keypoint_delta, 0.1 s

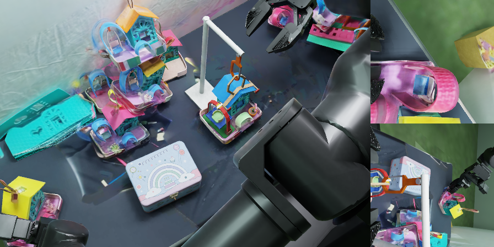R 176 779 630, -66 50 -56, -63 4 78, 58. L -368 1057 199, -46 89 3, 8 1 100, 19. Camera 1084, 0 89 46, 100 0 0

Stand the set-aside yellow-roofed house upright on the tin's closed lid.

R500500500503500497497500504 L499506503501499497501500506
